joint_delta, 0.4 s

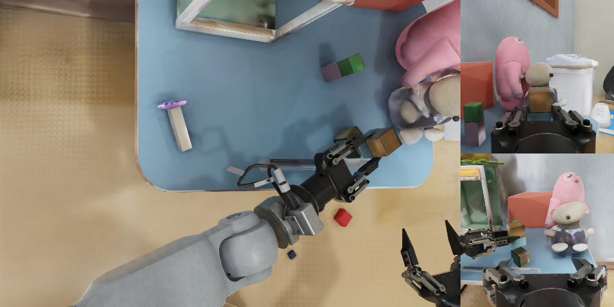R joints -91 80 63 117 13 -16 -40, 414 -341 118, 92 25 -29, 26 -97 -1, 97. L joints 25 -75 47 -76 -39 -13 -13, 537 -234 94, 65 -75 -5, -75 -66 1, 36. Camera 402 280 716, 11 -38 -92, 14 -91 39

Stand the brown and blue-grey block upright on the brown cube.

L499486503534505478513487
